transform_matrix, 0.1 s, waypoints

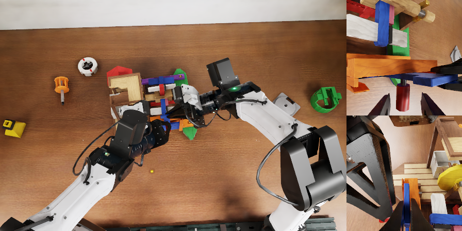R 324 23 159, -10 87 -48, 99 11 -1, 6. L 296 44 134, 54 -54 -65, 6 -74 67, 29. Camera 19 32 914, 37 -2 -93, -4 -100 0
right matrix: -0.044 0.994 -0.096 0.324 0.474 0.105 0.874 0.023 0.879 -0.007 -0.476 0.159; gripper: 0.006
left matrix: 0.841 0.064 0.538 0.296 0.400 -0.743 -0.536 0.044 0.366 0.666 -0.650 0.134; gripper: 0.029

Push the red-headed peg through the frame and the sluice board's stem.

right matrix: -0.042 0.995 -0.093 0.324 0.476 0.102 0.874 0.023 0.879 -0.008 -0.477 0.159; gripper: 0.003
left matrix: 0.860 0.057 0.506 0.291 0.379 -0.736 -0.561 0.040 0.341 0.674 -0.655 0.133; gripper: 0.030
